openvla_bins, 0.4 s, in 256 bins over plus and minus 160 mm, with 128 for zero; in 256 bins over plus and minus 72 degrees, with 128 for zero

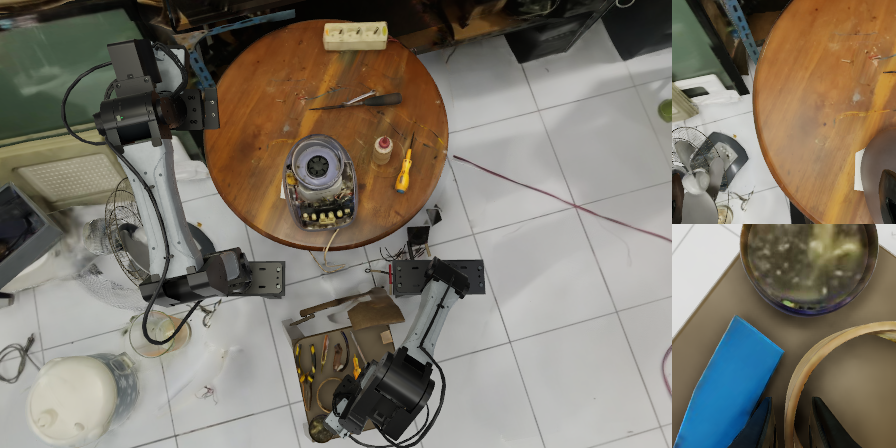R 25 467 1229, -30 53 79, -78 -62 11, 19. L -269 -211 856, 0 -30 95, 100 -1 -1, 98. Camera 1104, 0 -19 -98

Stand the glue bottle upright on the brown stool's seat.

126 130 117 127 127 129 53 128 128 128 128 128 128 254
